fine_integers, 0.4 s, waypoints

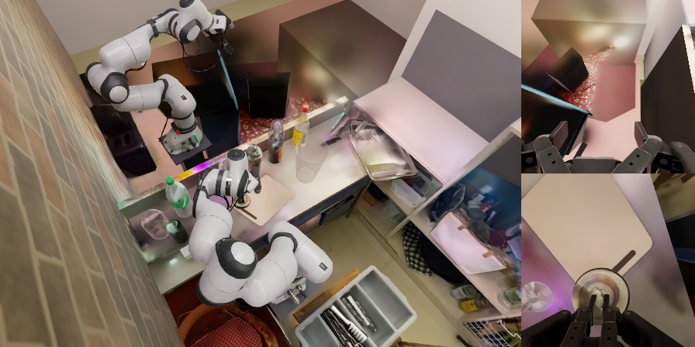R -3 -79 117, -2 -3 -100, -46 -89 3, 13. L 349 531 417, 50 3 -87, 1 -100 -2, 90. Camera -283 -635 1368, 30 42 -86, 81 -58 0
-304,-7910,11726,30232,-7297,-234,1330,34886,53105,41660,-30096,-61,-8079,8960

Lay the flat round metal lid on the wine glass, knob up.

-6383,2153,23414,31355,-834,-563,0,34885,53104,41659,-30096,-61,-8079,8960
